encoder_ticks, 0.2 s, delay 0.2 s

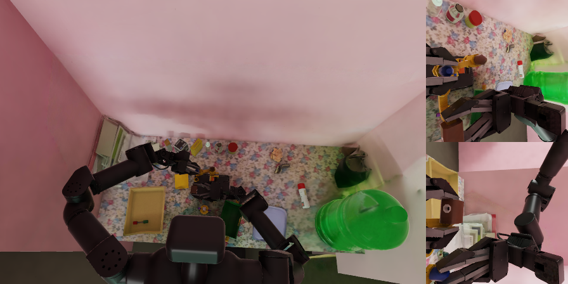R joints -5 -29 39 -99 -24 -6 50, 323 53 237, 3 100 -2, 100 -3 0, 44. L joints -72 51 -95 -100 46 12 -42, 419 54 235, -7 -76 -64, -100 10 0, 18. Camera 65 -43 1399, 40 2 -92, 6 -100 1
1994,1713,2490,917,1776,1976,2614,44,1231,2633,970,905,2571,2190,1573,18

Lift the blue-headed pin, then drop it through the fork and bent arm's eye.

1994,1713,2490,917,1776,1976,2614,0,1221,2646,972,875,2581,2208,1581,0
